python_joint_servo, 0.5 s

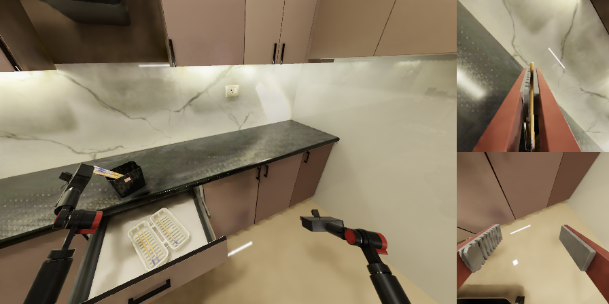R joints 112 -77 -86 -76 17 53 -9, 605 -404 -131, 73 0 -69, 0 -100 1, 70. L joints -97 -80 86 -115 38 48 -86, 604 653 190, 84 55 -6, 41 -55 72, 3. Torso joints 497. Base. Camera 100 1 579, 86 3 -51, 2 -100 -2
right.servo_j([1.958, -1.342, -1.500, -1.333, 0.293, 0.932, -0.154])
right.gripper.move(0.070)
left.servo_j([-1.689, -1.397, 1.498, -2.003, 0.656, 0.830, -1.501])
left.gripper.move(0.003)
torso.move(0.497)
base.move(0.000, 0.000, 0.000)

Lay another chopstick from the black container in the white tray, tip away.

left.servo_j([-1.701, -1.344, 1.489, -2.081, 0.562, 0.931, -1.448])
left.gripper.move(0.000)
